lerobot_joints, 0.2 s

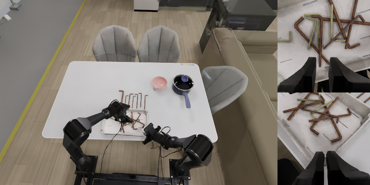R joints 46 86 -15 1 -21 -2, 203 -80 54, 48 50 -72, 72 -69 0, 2. L joints -38 101 -65 -1 55 -18, 258 81 87, 5 -6 -100, -35 -94 4, 19. Camera -140 -42 1045, 56 2 -83, 4 -100 0
{"right_j1.pos": 46.1, "right_j2.pos": 86.1, "right_j3.pos": -15.2, "right_j4.pos": 1.3, "right_j5.pos": -20.9, "right_j6.pos": -1.5, "right_grip.pos": 2, "left_j1.pos": -38.1, "left_j2.pos": 100.7, "left_j3.pos": -65.5, "left_j4.pos": -1.4, "left_j5.pos": 54.7, "left_j6.pos": -17.7, "left_grip.pos": 24}

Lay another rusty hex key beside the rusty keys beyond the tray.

{"right_j1.pos": 46.0, "right_j2.pos": 86.1, "right_j3.pos": -15.3, "right_j4.pos": 1.0, "right_j5.pos": -20.2, "right_j6.pos": -1.3, "right_grip.pos": 3, "left_j1.pos": -37.8, "left_j2.pos": 101.2, "left_j3.pos": -60.0, "left_j4.pos": -3.5, "left_j5.pos": 52.4, "left_j6.pos": -15.8, "left_grip.pos": 24}
